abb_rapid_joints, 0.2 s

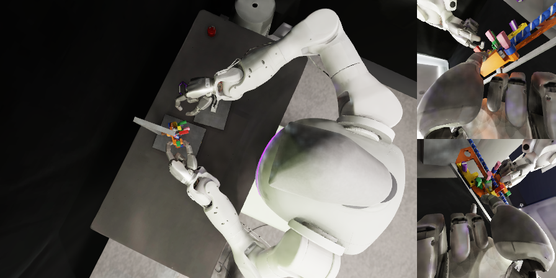R joints 87 -45 -19 96 -62 -28 -5, 519 -25 206, 21 77 -60, -98 19 -10, 21, tips -51 -72 198, -48 -99 197, -29 -70 100, -9 -76 95, 8 -85 85. L joints 8 -34 63 103 -90 -20 -3, 483 95 185, 47 -86 -20, 87 49 -3, 32, tips -47 77 195, -46 119 195, -23 78 97, -4 79 90, 17 85 83. Camera 347 107 1089, 4 -9 -100, -90 -44 0
T_ROB_R: MoveAbsJ [87.5,-45.3,-19.3,95.5,-61.7,-28.4,-4.9], vmax, fine, tool0;
T_ROB_R: g_MoveTo 21.3;
T_ROB_R: Set_thumb [-50.6,-71.9,198.0];
T_ROB_R: Set_index [-47.5,-98.9,196.9];
T_ROB_R: Set_middle [-29.2,-70.3,100.1];
T_ROB_R: Set_ring [-9.1,-75.6,95.2];
T_ROB_R: Set_little [8.5,-85.0,84.8];
T_ROB_L: MoveAbsJ [7.5,-33.6,63.3,102.9,-90.2,-19.6,-3.2], vmax, fine, tool0;
T_ROB_L: g_MoveTo 32.3;
T_ROB_L: Set_thumb [-47.1,76.7,194.6];
T_ROB_L: Set_index [-45.8,118.7,195.2];
T_ROB_L: Set_middle [-23.4,77.7,97.2];
T_ROB_L: Set_ring [-3.7,78.7,90.5];
T_ROB_L: Set_little [16.5,85.3,83.2];

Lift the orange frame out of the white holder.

T_ROB_R: g_MoveTo 22.5;
T_ROB_R: Set_thumb [-50.6,-72.0,197.9];
T_ROB_R: Set_index [-47.4,-98.6,196.7];
T_ROB_L: MoveAbsJ [8.5,-34.4,63.4,101.7,-88.3,-16.6,-0.7], vmax, fine, tool0;
T_ROB_L: g_MoveTo 0.0;
T_ROB_L: Set_thumb [-47.1,76.6,194.7];
T_ROB_L: Set_index [-45.7,118.5,195.2];
T_ROB_L: Set_middle [-23.5,77.7,97.1];
